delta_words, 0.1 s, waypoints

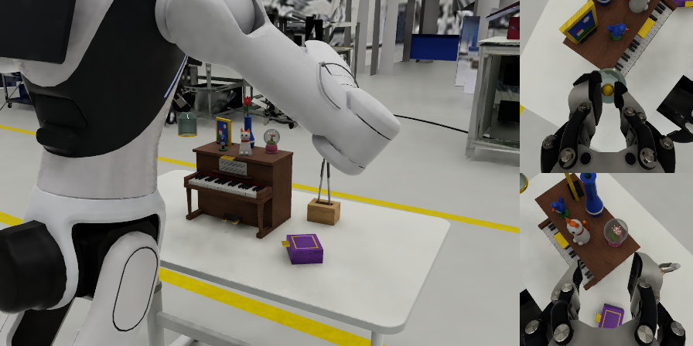R 43 263 1236, -27 64 72, 94 1 35, 60. L -201 248 1342, 56 83 4, 8 -1 -100, 14. Camera 565, 0 31 95, 100 0 0

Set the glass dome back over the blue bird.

R right 2 up 18 near 25 ccw 2 open 1 L right 50 up 23 near 5 tipright 1 close 13
